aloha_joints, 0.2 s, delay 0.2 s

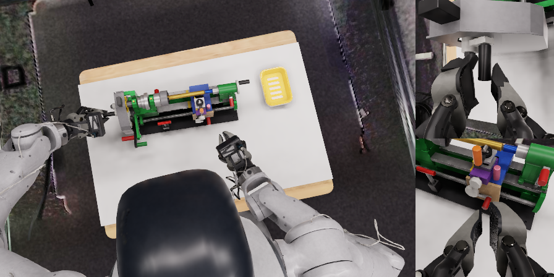R joints -109 -48 56 -117 -68 25 0, 329 -134 154, 88 32 -34, 34 -94 0, 7. L joints 28 -37 0 -70 84 -22 30, 469 216 133, 32 -72 -61, -87 3 -49, 13. Camera 155 -49 1361, 14 -3 -99, -20 -98 0
[0.493, -0.653, -0.009, -1.222, 1.472, -0.391, 0.518, 0.10, -1.898, -0.846, 0.984, -2.050, -1.185, 0.430, -0.004, 0.06]

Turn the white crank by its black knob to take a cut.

[0.508, -0.687, -0.001, -1.170, 1.483, -0.373, 0.543, 0.05, -1.898, -0.846, 0.984, -2.050, -1.185, 0.430, -0.004, 0.05]
